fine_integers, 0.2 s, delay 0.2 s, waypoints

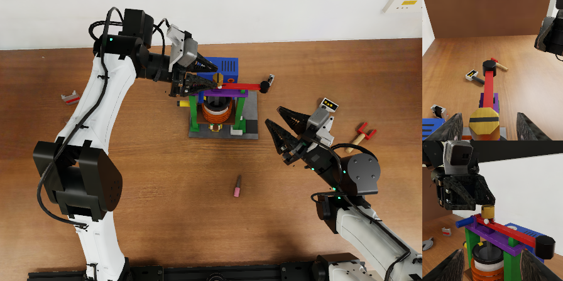R 326 -121 269, 71 69 14, 70 -71 -5, 42. L 431 13 274, -6 -97 -23, -100 6 1, 45. Camera 70 30 787, 37 -2 -93, -3 -100 1
32601,-12122,26937,-16268,-6132,-18364,4219,43120,1325,27375,13300,-14076,10403,4461

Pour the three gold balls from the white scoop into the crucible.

36086,-13693,25780,-17690,-3910,-17965,4282,44033,4695,27351,13140,-14172,10846,4546
